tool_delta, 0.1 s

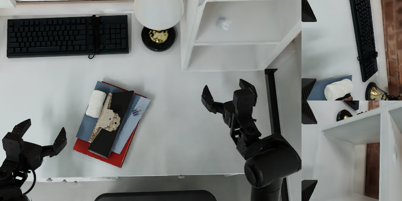R 228 1070 337, -18 55 82, 98 3 19, 108. L -329 1104 211, 21 59 78, 97 -1 -24, 108. Camera 1198, 0 97 25, 100 0 0

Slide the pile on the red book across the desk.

R499497499501501495500 L500500500500501503500
